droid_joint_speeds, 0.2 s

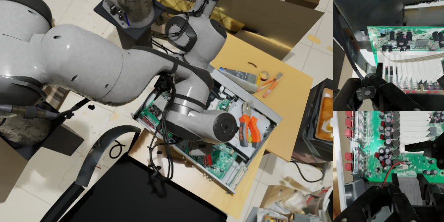R joints 39 32 -6 -111 19 125 25, 433 29 29, -34 4 -94, 11 99 0, 34. L joints -123 -47 115 -158 0 176 94, 344 44 31, -8 -66 -74, 99 -11 0, 77. Camera 526 -175 959, -17 22 -96, 79 61 0

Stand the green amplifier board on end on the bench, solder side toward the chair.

[0.01, -0.08, -0.02, 0.01, -0.03, -0.08, 0.03, 1.00, 0.00, 0.00, 0.00, 0.00, 0.00, 0.00, 0.00, 0.59]
